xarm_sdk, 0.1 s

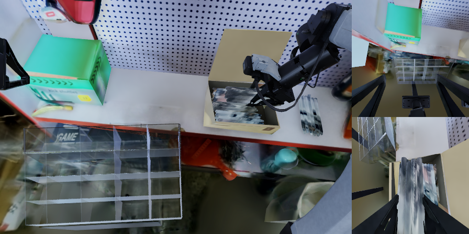R 370 -234 120, 5 51 -86, 99 -15 -4, 39. L 279 275 312, 45 0 -89, 1 -100 1, 98. Camera 56 -3 550, 51 -4 -86, -5 -100 2
right.set_servo_cartesian([370.4, -234.1, 119.5, -177.5, -31.0, 79.8])
right.set_gripper_position(339)
left.set_servo_cartesian([279.0, 274.7, 311.5, 179.3, -26.8, 1.1])
left.set_gripper_position(850)

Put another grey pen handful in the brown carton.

right.set_servo_cartesian([370.3, -224.2, 119.3, -175.4, -34.9, 79.7])
right.set_gripper_position(281)
left.set_servo_cartesian([279.1, 274.7, 311.7, 179.3, -26.8, 1.1])
